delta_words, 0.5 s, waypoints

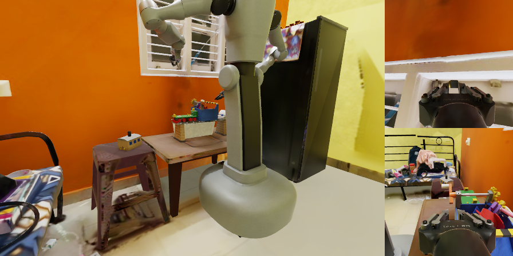R 192 124 1430, -78 42 -46, -50 1 87, 20. L -154 -141 1582, -17 43 89, -97 7 -22, 20. Camera 450, 0 25 97, 100 -1 0

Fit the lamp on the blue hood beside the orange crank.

R right 0 tipaway 0 open 1 L right 49 up 4 near 38 tipnear 9 cw 1 tipright 2 close 20
